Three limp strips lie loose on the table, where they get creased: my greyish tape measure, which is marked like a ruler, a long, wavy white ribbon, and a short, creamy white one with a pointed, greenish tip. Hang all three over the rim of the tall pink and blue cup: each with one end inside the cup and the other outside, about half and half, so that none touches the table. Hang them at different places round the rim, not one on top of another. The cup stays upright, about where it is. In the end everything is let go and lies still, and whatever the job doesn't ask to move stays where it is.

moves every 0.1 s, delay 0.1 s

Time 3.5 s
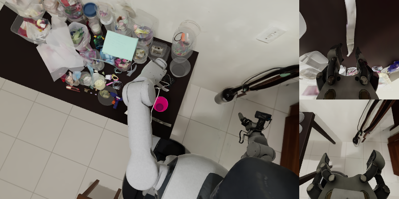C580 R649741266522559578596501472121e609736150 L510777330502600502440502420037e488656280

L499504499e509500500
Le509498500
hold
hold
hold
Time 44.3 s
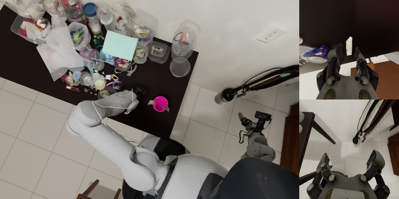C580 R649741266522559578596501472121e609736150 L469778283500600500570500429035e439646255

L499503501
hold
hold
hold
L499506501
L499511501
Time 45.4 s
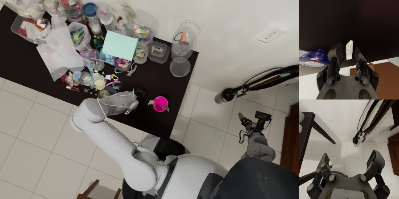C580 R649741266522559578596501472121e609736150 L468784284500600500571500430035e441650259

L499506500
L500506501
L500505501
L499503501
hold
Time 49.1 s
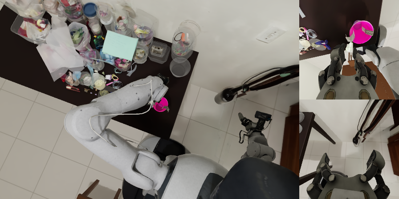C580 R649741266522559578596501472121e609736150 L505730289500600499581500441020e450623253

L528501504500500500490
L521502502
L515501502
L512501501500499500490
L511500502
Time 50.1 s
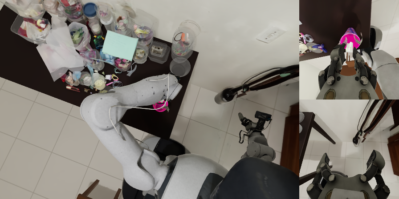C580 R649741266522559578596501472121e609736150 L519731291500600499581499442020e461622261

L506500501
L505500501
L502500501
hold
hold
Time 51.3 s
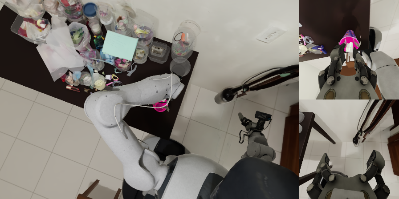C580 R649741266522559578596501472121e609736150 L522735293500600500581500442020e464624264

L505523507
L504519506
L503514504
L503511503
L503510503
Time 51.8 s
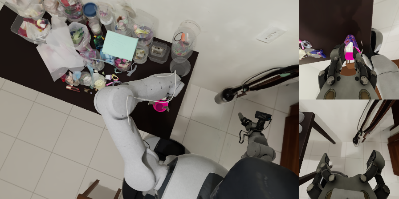C580 R649741266522559578596501472121e609736150 L524743296500600500581500442020e469628269

L502509503
L502507502
L502505502
L502505501
L502505502
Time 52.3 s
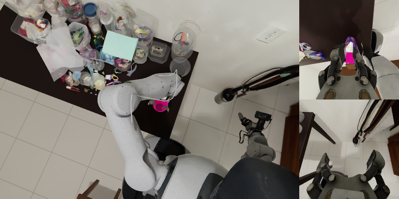C580 R649741266522559578596501472121e609736150 L525747298500600500581500442020e471630271

L502505501
L501504501
L501502500
hold
hold
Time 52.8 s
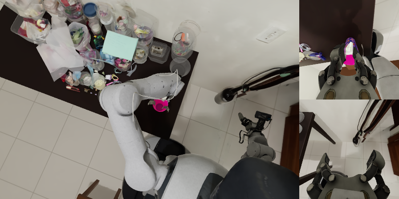C580 R649741266522559578596501472121e609736150 L525748298500600500581500442020e472631272

hold
hold
L500500500500499500517
L500500500500499500517
L500500500501500500514
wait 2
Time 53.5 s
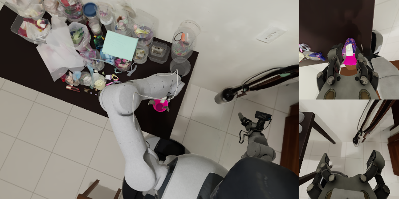C580 R649741266522559578596501472121e609736150 L525748298500600500581500442035e472631272

hold
hold
hold
hold
hold
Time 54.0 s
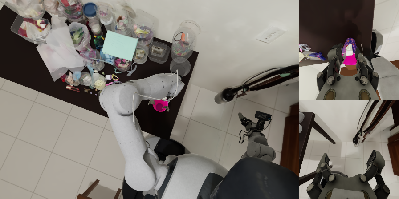C580 R649741266522559578596501472121e609736150 L525748298500600500581500442035e472631271

hold
hold
L500491500
L500481500
L500469501
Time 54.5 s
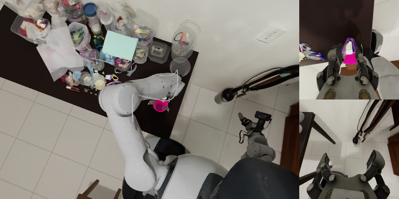C580 R649741266522559578596501472121e609736150 L525745298500600500581500442035e471629270

L500463501
L501467501
L500473501
L500486500
L500495500
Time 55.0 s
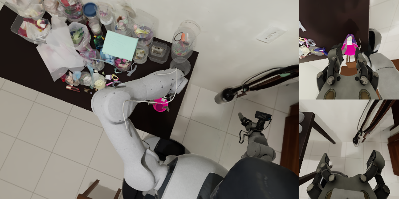C580 R649741266522559578596501472121e609736150 L525731298500600501581500442035e468623266

hold
hold
hold
hold
hold
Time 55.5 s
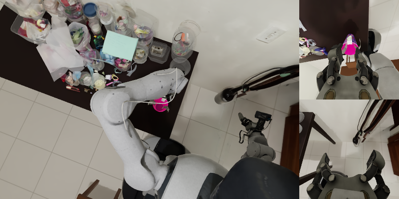C580 R649741266522559578596501472121e609736150 L525731298500600501581500442035e468623265

hold
hold
hold
hold
hold
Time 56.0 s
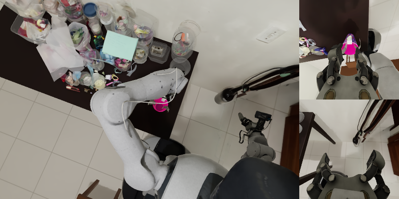C580 R649741266522559578596501472121e609736150 L525731298500600501581500442035e468623265

hold
hold
hold
hold
hold
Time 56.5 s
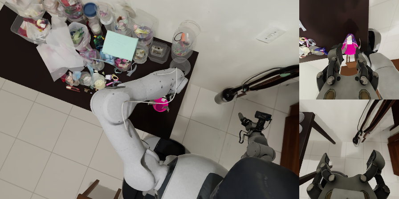C580 R649741266522559578596501472121e609736150 L525731298500600500581500442035e468623265

done
